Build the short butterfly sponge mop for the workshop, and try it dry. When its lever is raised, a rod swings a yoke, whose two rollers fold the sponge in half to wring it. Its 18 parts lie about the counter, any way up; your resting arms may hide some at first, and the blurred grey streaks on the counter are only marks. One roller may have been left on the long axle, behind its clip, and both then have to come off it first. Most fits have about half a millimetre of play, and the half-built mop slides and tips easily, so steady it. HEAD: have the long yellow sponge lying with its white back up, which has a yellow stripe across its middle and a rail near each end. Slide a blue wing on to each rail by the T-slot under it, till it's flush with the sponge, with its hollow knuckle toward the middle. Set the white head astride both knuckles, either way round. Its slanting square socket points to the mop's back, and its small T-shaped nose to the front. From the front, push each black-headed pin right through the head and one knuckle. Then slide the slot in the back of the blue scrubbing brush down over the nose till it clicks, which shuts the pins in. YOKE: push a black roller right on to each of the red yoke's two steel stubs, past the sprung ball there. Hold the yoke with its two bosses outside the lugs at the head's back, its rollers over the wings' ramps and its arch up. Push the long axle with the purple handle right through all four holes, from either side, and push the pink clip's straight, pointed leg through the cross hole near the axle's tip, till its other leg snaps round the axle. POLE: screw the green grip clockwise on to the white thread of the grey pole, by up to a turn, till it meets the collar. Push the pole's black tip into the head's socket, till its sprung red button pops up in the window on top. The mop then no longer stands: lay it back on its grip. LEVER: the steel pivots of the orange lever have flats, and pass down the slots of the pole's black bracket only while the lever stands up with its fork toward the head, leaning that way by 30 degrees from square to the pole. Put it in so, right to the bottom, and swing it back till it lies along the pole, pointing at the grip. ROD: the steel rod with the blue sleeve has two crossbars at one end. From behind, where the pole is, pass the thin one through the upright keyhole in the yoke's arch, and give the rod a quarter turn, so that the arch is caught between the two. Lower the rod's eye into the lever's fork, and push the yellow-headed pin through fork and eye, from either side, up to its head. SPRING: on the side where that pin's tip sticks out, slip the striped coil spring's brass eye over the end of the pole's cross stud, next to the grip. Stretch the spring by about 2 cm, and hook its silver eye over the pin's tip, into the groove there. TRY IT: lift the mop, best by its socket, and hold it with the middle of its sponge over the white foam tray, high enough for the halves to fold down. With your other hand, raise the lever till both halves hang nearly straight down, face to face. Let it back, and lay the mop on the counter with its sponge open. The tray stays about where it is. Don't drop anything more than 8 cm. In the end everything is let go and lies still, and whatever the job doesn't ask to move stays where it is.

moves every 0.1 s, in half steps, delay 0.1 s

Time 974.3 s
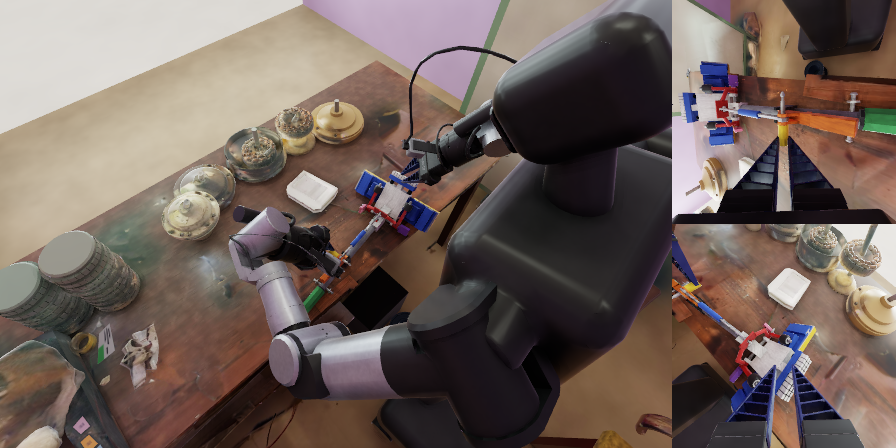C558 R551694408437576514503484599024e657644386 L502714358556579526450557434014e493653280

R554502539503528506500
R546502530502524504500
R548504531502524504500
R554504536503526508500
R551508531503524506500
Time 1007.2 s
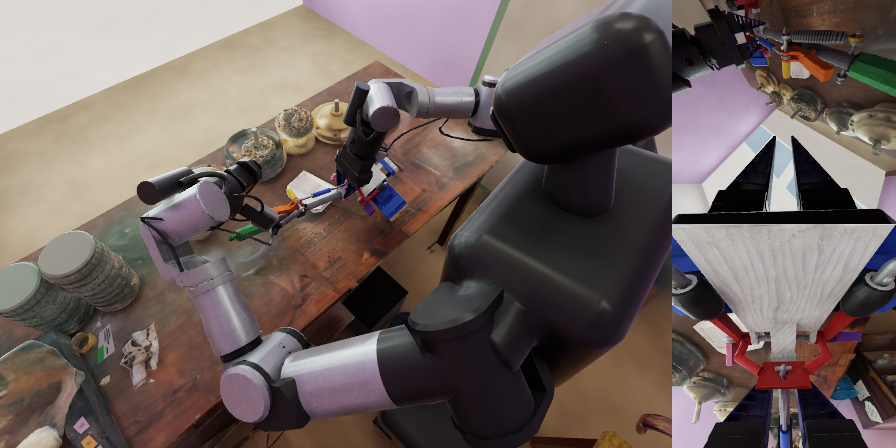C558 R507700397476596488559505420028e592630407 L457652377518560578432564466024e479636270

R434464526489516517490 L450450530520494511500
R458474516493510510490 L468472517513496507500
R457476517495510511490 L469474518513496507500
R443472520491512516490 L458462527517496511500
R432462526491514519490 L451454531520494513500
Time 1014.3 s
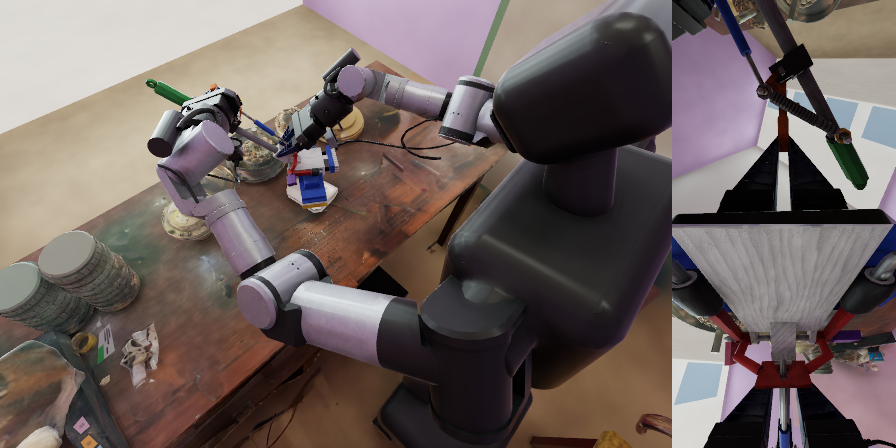C558 R463679416431571485519498402028e573626397 L437626417488530595405523481013e483629298

L528498505493504537490
L528502505493502537490
L528504505493502537490
L530506503493502537490
L528508502491502536490
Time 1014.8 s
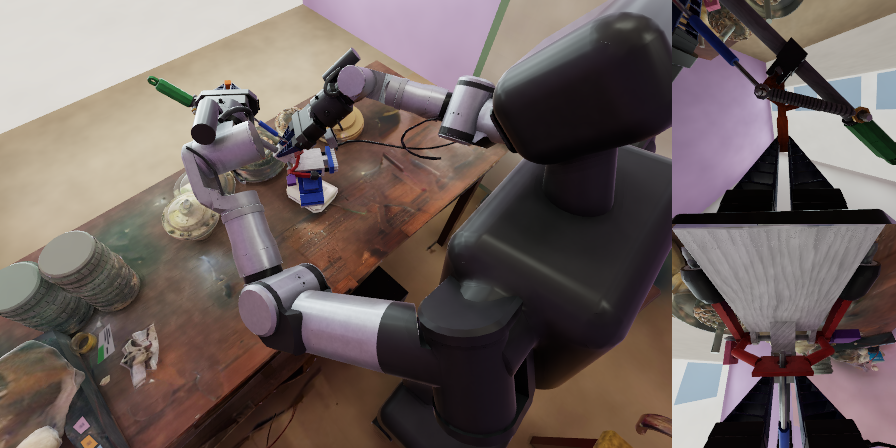C558 R463679416431571485519498402028e573626397 L444625418480530593402489482013e483633296

L527512503491502536490
L527514503493502537490
L527516503493502537490
L527518503491502536490
L523520502491502533490
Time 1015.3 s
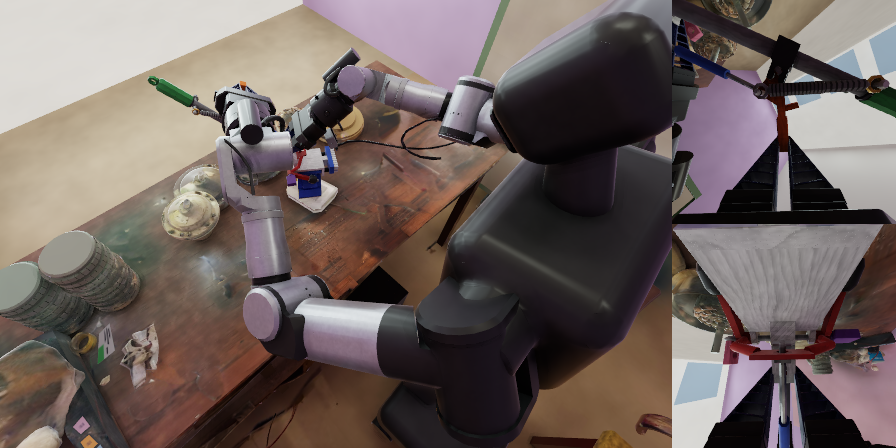C558 R463679416431571485519498402028e573626397 L451627419471527592411457485013e485636294

L517518502494502527490
L514516502494502521490
L508514500495502511490
L507514498496500510490
L508516500496500516490e510514501
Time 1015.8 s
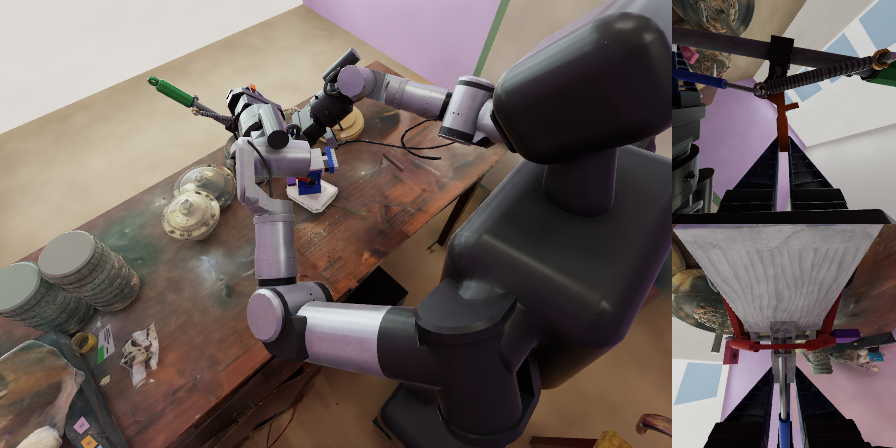C558 R463680416431571485519498402028e573626397 L454629420468525591421440488013e486639293

L511516502495502520490
L510516501495500517490
L506512500496500510490
L501510499
L500508500
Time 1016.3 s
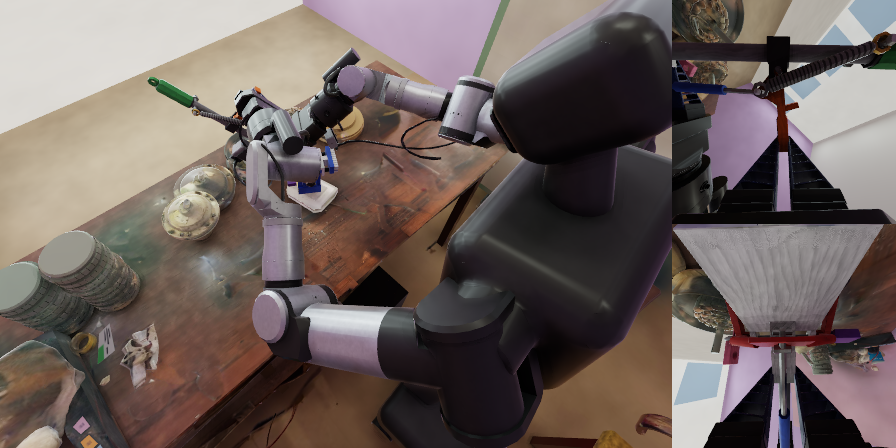C558 R463680416431571485519498402028e573626397 L456631420465522591429430490013e487641293

L500508500
L500508500
L500508500
L499508499
L499508499
L499506499
L499506499
L499506499
L499506499
L499506499
L500506500
L500504500
L499504499
L499504499
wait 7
L491494497502498486490
L483488498505498469490
L473482497507498463490
L473482497507498466490
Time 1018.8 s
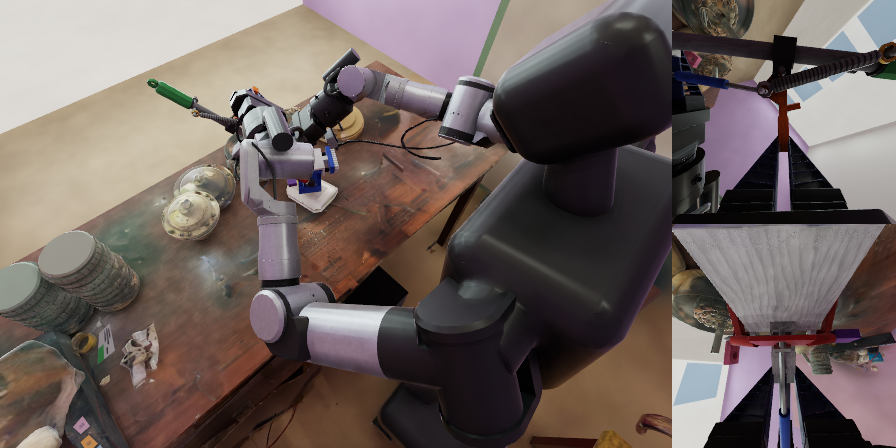C558 R463680416431571485519498402028e573626397 L455630420468525591420441489013e486639293

L473484497507496466490
L474484495506496464490
L473486497506498464490
L473488497507498466490
L472490495507498466490
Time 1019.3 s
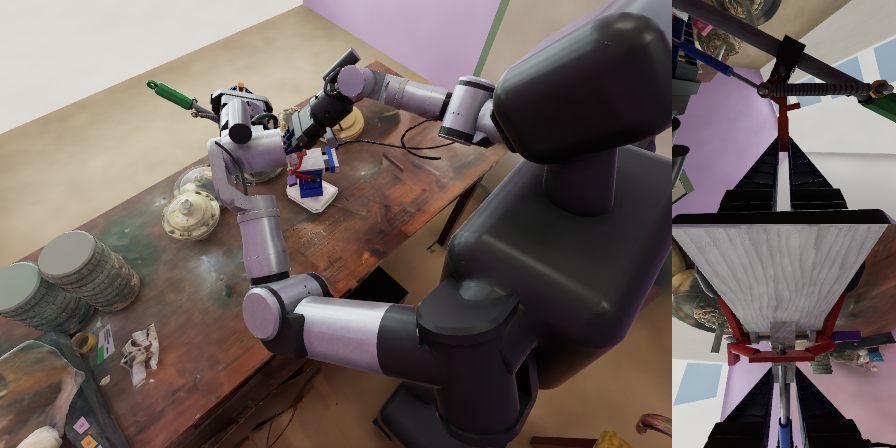C558 R463680416431571485519498402028e573626397 L448627419476529592406470485013e484635295

L472492495506498464490
L472494495506498464490
L472496495507498466490
L473498497507498466490
L473500497507496466490
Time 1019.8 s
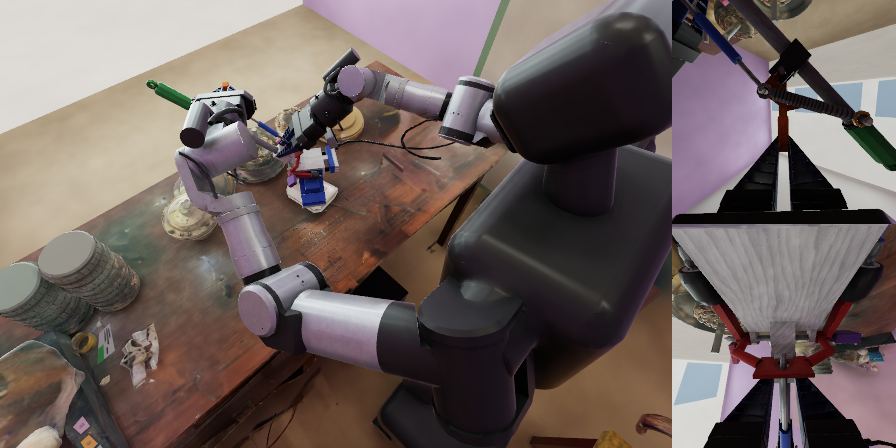C558 R463680416431571485519498402028e573626397 L441626417484530594402503483013e483632296

L473502497506498467490
L473502497506498464490
L484500499504498479490
L487502499504498484490
L486502500505498480490
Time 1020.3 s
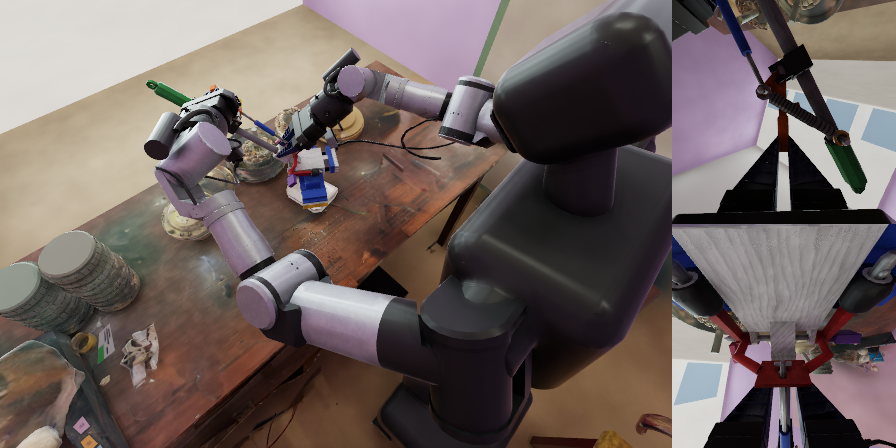C558 R463680416431571485519498402028e573626397 L436627416491529595406530482013e483628299

L484504499504498479490
L492500500502500489490
L493500502502500489490
L489502500504500484490
L489504500505500483490
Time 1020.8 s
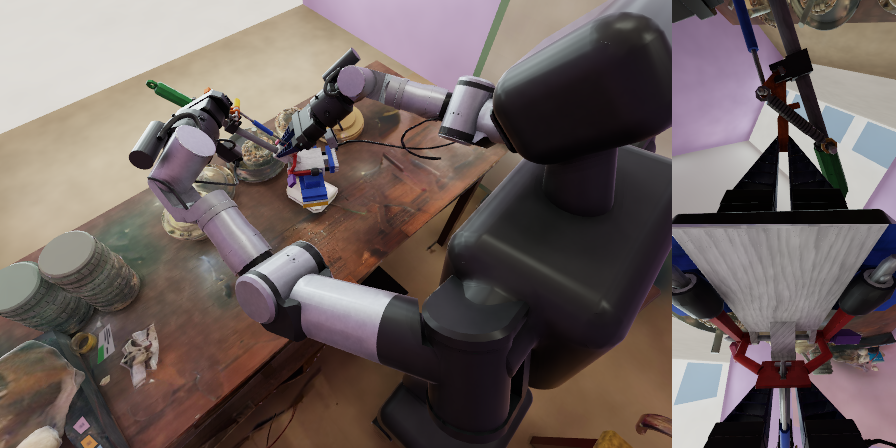C558 R463680416431571485519498402028e573626397 L433628415494527596412544482013e483626301

L489502500504498484490
L494500500501498490490
hold
L500496503
L500496503
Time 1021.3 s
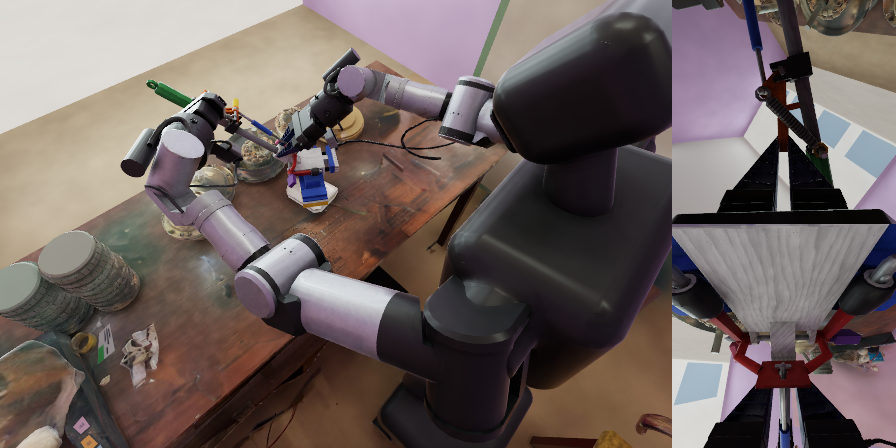C558 R463680416431571485519498402028e573626397 L431629415496526596417553482013e483624302

L500496503
L500496503
L500496503
L501496501
L501494501
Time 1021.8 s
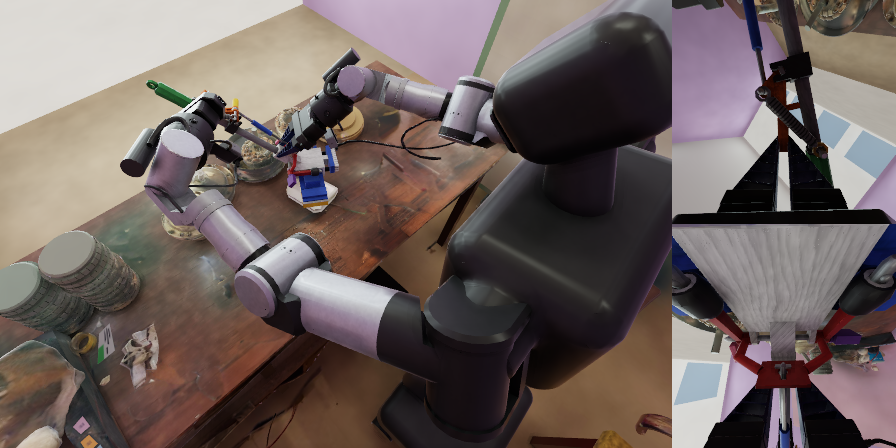C558 R463680416431571485519498402028e573626397 L431629415496527596417553482013e483623302

L500496503
L500496503
L500496503
L500496503501500501514
L500496503501500501509
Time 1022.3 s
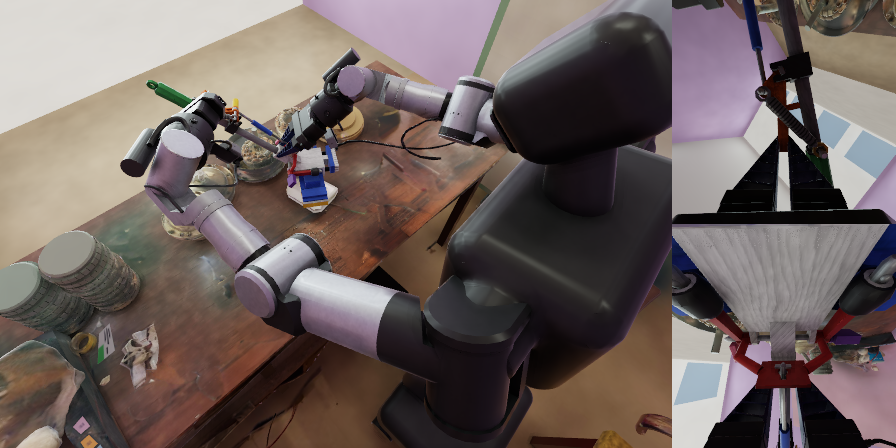C558 R463680416431571485519498402028e573626397 L431629415496527596417553482014e483623302

L500494503501500501506
L499490501
L499490501
L499490501
L497490503
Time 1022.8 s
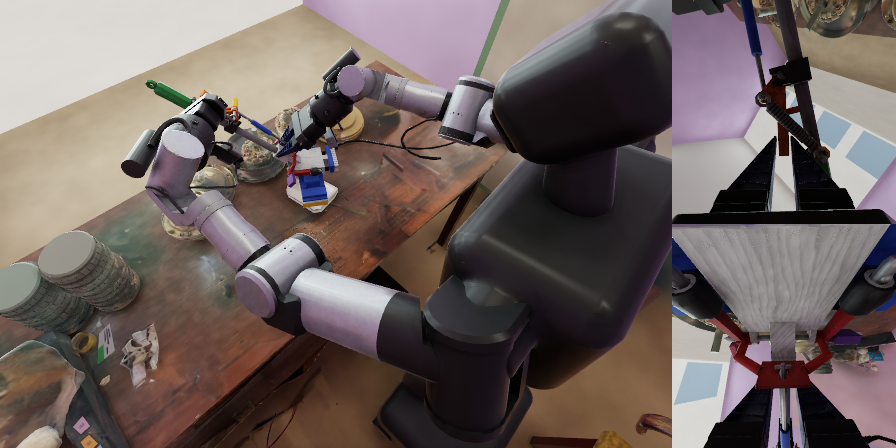C558 R462679416431571485519498402028e573626397 L431630415497527596417552483022e483624302

L497490503
L499488501
L499488501
L497488503
L497488503
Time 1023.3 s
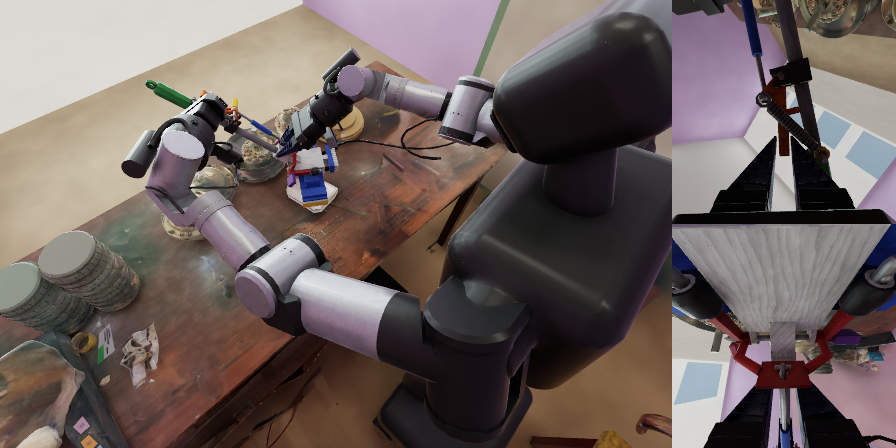C558 R462679416431571485519498402028e573626397 L431630415497527596417552483022e483624302

L497488503
L497488503
L499488501
L499488501
L497488503
L497488503
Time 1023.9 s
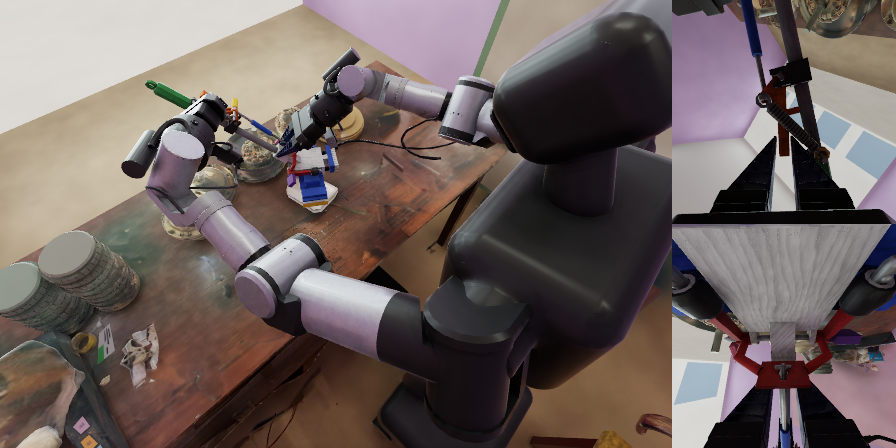C558 R462679416431571485519498402028e573626397 L431630415497527596417552483022e483624302

L497488503
L497488503
L499488501
L499486501
L497486503
L497488503
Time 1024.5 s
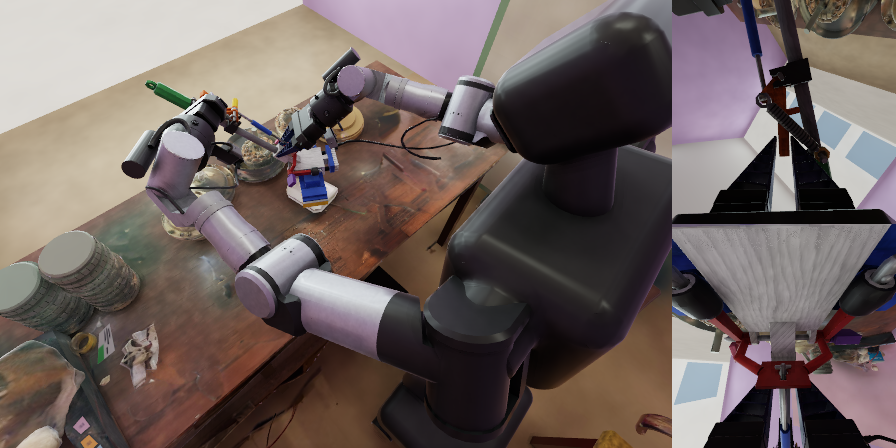C558 R462679416431571485519498402028e573626397 L431630415497527596417552483022e483624302

L497488503
L497488503
L497488503
L497486503
L497486503
L499490501
L499492501
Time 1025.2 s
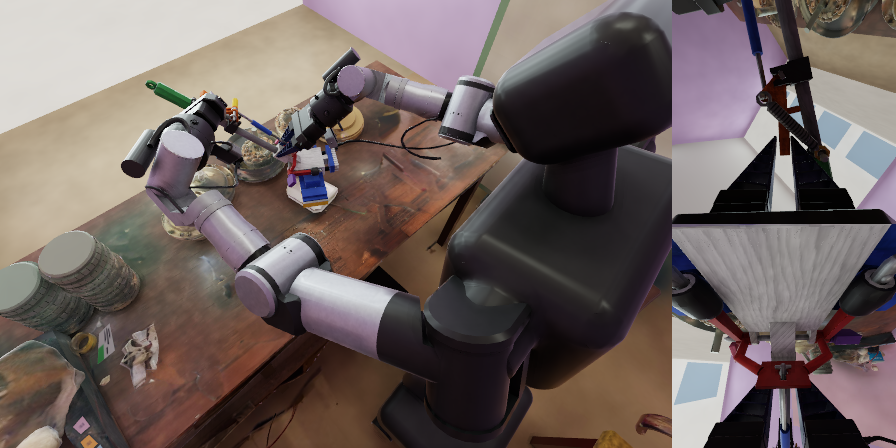C558 R462679416431571485519498402028e573626397 L431630415497527596417552483022e483624302

L499492501
R525514496505496489490 L499484475
R554530493511490477490 L501476446
R545526493509490481490 L497478453
R544524492508492483490 L502478460
